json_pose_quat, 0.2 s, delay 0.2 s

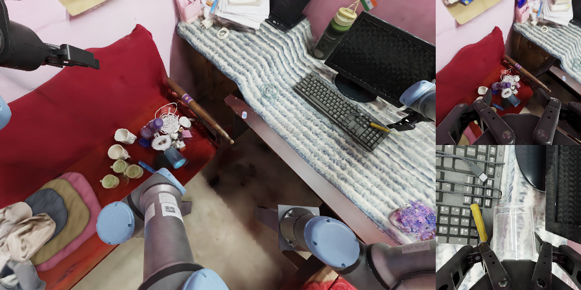R 469 -730 355, 20 9 -98, 78 -62 10, 72. L 376 359 744, 50 -1 -87, -1 -100 0, 88. Camera 89 -6 1074, 29 5 -95, 7 -100 -3
{"right": {"position": [0.469, -0.730, 0.355], "rotation": [0.003, 0.892, 0.438, 0.108], "gripper": 0.072}, "left": {"position": [0.376, 0.359, 0.744], "rotation": [0.004, 0.966, -0.005, 0.259], "gripper": 0.088}}

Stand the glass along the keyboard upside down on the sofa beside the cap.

{"right": {"position": [0.438, -0.717, 0.436], "rotation": [0.006, 0.892, 0.439, 0.110], "gripper": 0.033}}
